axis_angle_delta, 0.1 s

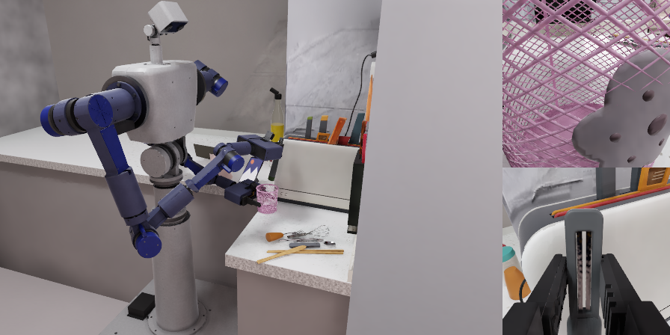R 388 168 260, 43 89 -15, 89 -44 -13, 16. L 344 144 37, 94 -34 -8, -34 -94 1, 81. Camera 756 -1148 670, -32 88 -34, 94 34 0

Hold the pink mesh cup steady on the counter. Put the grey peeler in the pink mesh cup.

right position: -0.3 0.1 -0.4; rotation: 0.96 0.25 0.10 1.1; gripper: 1.0
left position: 0.0 0.0 0.0; gripper: 7.4
